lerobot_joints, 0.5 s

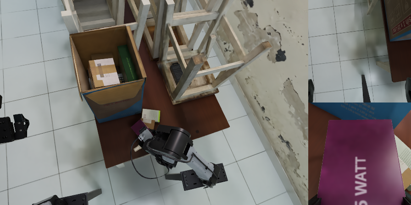R joints 53 138 24 68 25 5, 261 -90 90, 73 24 -64, 49 -84 24, 64. L joints 13 77 98 -84 5 11, 274 353 504, 46 1 -89, 1 -100 0, 98. Camera 61 13 1082, 35 -17 -92, -19 -97 11
{"right_j1.pos": 52.6, "right_j2.pos": 137.8, "right_j3.pos": 24.3, "right_j4.pos": 68.4, "right_j5.pos": 25.5, "right_j6.pos": 5.0, "right_grip.pos": 65, "left_j1.pos": 12.6, "left_j2.pos": 77.1, "left_j3.pos": 97.6, "left_j4.pos": -84.0, "left_j5.pos": 5.3, "left_j6.pos": 10.7, "left_grip.pos": 100}

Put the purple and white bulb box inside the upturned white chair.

{"right_j1.pos": 50.7, "right_j2.pos": 121.4, "right_j3.pos": 25.6, "right_j4.pos": 50.7, "right_j5.pos": 24.4, "right_j6.pos": 3.6, "right_grip.pos": 60, "left_j1.pos": 12.6, "left_j2.pos": 77.1, "left_j3.pos": 97.6, "left_j4.pos": -84.0, "left_j5.pos": 5.3, "left_j6.pos": 10.7, "left_grip.pos": 100}
